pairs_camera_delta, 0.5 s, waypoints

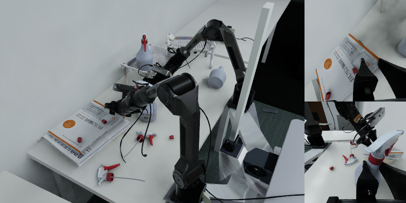R -19 -27 1183, -55 70 -44, -82 -39 41, 33. L -151 42 1119, -47 20 86, 88 20 44, 38. Camera 834, 0 -79 -62

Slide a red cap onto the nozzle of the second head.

R: position x=+0 y=+1 z=+2 rotation rx=+0.6 ry=+0.7 rz=-0.3 grip=-33 | L: position x=-42 y=-1 z=-32 rotation rx=-8.1 ry=-8.0 rz=-39.5 grip=-1
